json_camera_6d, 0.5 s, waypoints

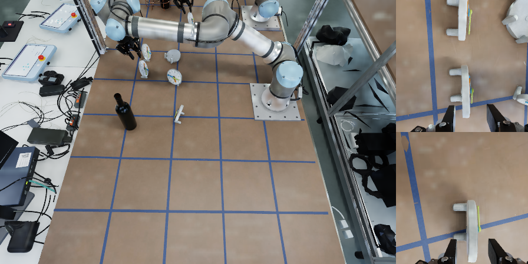R -67 -788 1464, 28 50 82, 95 -3 -30, 40. L -333 -408 1210, 28 47 84, 96 -12 -25, 40. Camera 1008, 4 -48 -88
{"right": {"position": [-0.067, -0.788, 1.464], "rotation": [0.126, -0.867, 0.482, 0.953, -0.030, -0.302], "gripper": 0.040}, "left": {"position": [-0.333, -0.408, 1.210], "rotation": [0.014, -0.874, 0.485, 0.960, -0.124, -0.251], "gripper": 0.040}}

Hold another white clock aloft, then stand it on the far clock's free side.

{"right": {"position": [-0.064, -0.784, 1.471], "rotation": [0.125, -0.868, 0.481, 0.952, -0.031, -0.304], "gripper": 0.040}, "left": {"position": [-0.333, -0.408, 1.210], "rotation": [0.015, -0.874, 0.485, 0.960, -0.123, -0.251], "gripper": 0.040}}
